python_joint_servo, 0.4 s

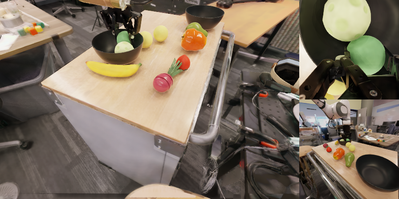R joints 10 29 -8 -95 2 124 92, 673 36 45, -2 -2 -100, 100 -2 -2, 51. Camera 389 460 294, 27 -60 -75, -92 -40 -1
arm.servo_j([0.176, 0.510, -0.137, -1.659, 0.038, 2.167, 1.609])
arm.gripper.move(0.051)

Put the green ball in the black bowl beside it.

arm.servo_j([0.157, 0.509, -0.124, -1.684, 0.066, 2.206, 1.565])
arm.gripper.move(0.011)
